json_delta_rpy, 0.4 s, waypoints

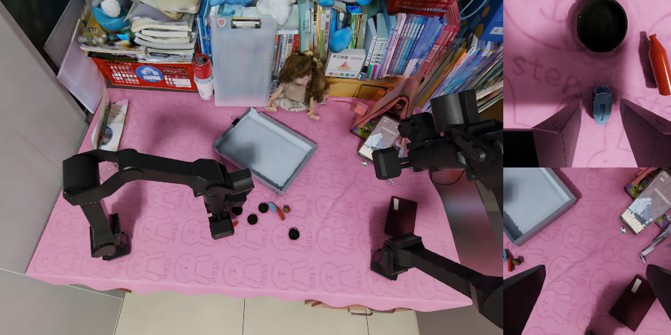R 183 -322 282, 47 16 -87, 31 -95 -1, 86. L 116 103 17, 0 0 -100, -94 -33 1, 32. Camera -183 -1 830, 50 1 -87, 6 -100 2

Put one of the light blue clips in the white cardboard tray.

{"right": {"position": {"x": -0.1, "y": 0.1, "z": 0.1}}, "left": {"position": {"x": 0.3, "y": -0.5, "z": -2.1}, "rotation": {"roll": 0.0, "pitch": 0.0, "yaw": 0.2}, "grip": 0.06}}
